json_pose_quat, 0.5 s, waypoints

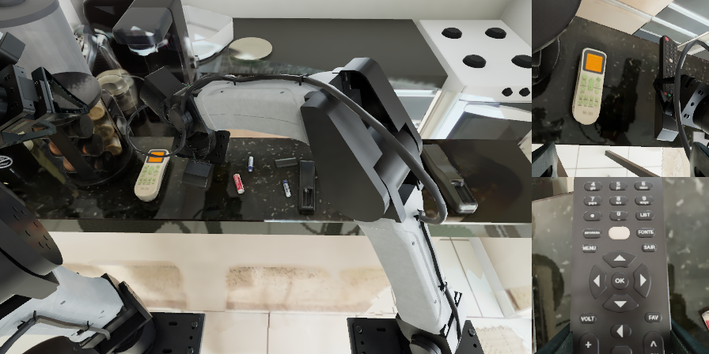R 354 160 85, 49 14 -86, -9 -97 -21, 48. L 257 337 262, 60 -30 -74, 10 -89 44, 75. Camera -84 8 550, 62 3 -78, 3 -100 -1
{"right": {"position": [0.354, 0.160, 0.085], "rotation": [0.091, -0.961, 0.070, -0.250], "gripper": 0.048}, "left": {"position": [0.257, 0.337, 0.262], "rotation": [0.201, 0.926, 0.118, 0.297], "gripper": 0.075}}

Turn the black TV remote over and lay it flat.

{"right": {"position": [0.353, 0.177, 0.043], "rotation": [-0.020, -0.955, 0.026, -0.293], "gripper": 0.004}, "left": {"position": [0.252, 0.339, 0.263], "rotation": [0.192, 0.928, 0.120, 0.297]}}
